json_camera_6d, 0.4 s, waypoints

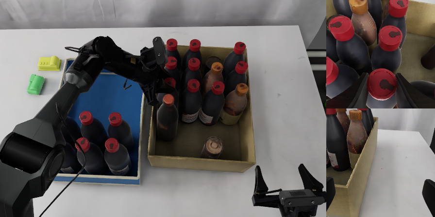R 283 152 711, -4 -74 67, 100 -5 1, 100. L 14 -67 782, 70 25 67, 14 87 -47, 30. Camera 865, 1 -46 -89
{"right": {"position": [0.283, 0.152, 0.711], "rotation": [-0.021, -0.668, -0.743, 0.999, -0.046, 0.013], "gripper": 0.100}, "left": {"position": [0.014, -0.067, 0.782], "rotation": [0.702, -0.423, -0.573, 0.141, 0.871, -0.470], "gripper": 0.030}}

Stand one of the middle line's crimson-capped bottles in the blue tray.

{"right": {"position": [0.284, 0.152, 0.711], "rotation": [-0.023, -0.668, -0.744, 0.999, -0.047, 0.011], "gripper": 0.100}, "left": {"position": [0.016, -0.076, 0.763], "rotation": [0.683, -0.422, -0.596, 0.150, 0.880, -0.451], "gripper": 0.000}}
